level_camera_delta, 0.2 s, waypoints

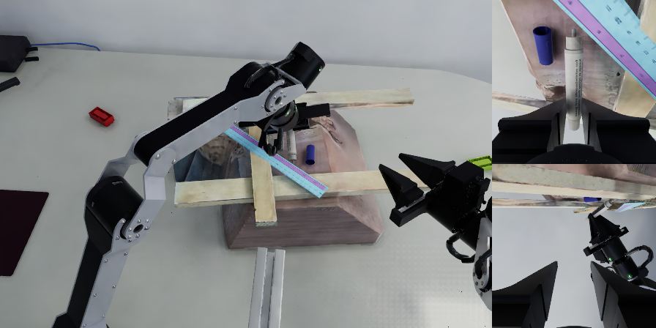R 245 503 393, -51 15 85, -86 -1 -52, 43. L 87 565 543, 24 82 52, -97 25 5, 16. Camera 777, 0 79 62, 100 0 0

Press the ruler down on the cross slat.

R507493491503499499501 L498508500499501500484
